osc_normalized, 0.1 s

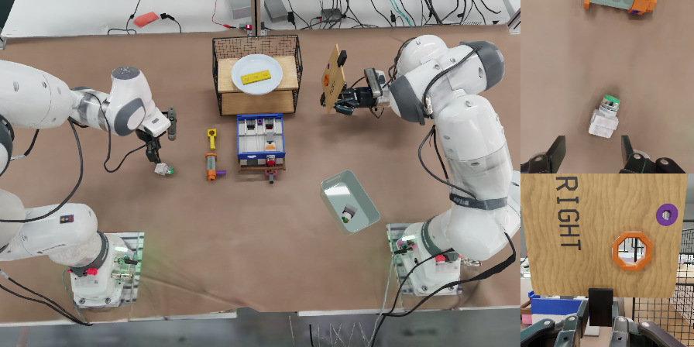R 500 -237 137, -3 100 0, 100 3 0, 26. L 329 365 91, -16 4 -99, -98 -13 16, 58. Camera -185 17 1055, 40 -1 -91, -4 -100 -1

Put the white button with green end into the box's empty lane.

[0.000, 0.000, 0.000, 0.000, 0.000, 0.000, 1.00, -0.014, 0.011, -0.005, -0.016, -0.035, -0.112, -0.37]
